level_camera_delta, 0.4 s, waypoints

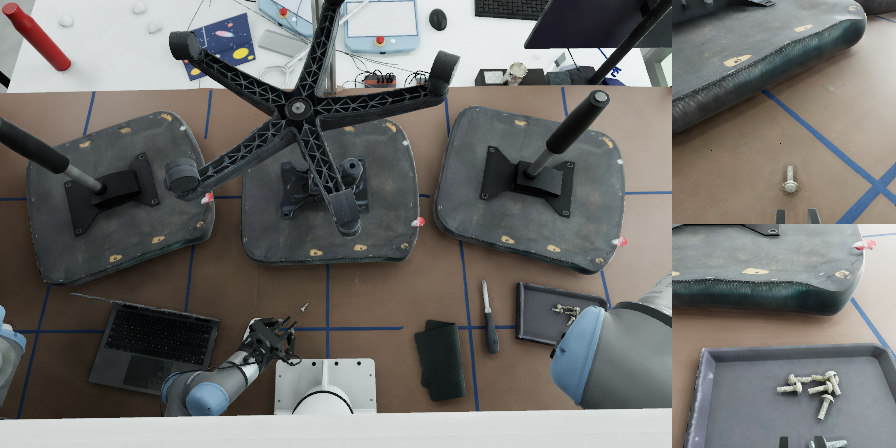R 592 1048 45, 21 75 63, 96 -5 -26, 21. L -128 1087 88, 47 67 57, 77 0 -64, 19. Camera 1131, 0 95 32, 100 0 0

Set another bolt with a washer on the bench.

R535505506503514505499 L500501500500500500501
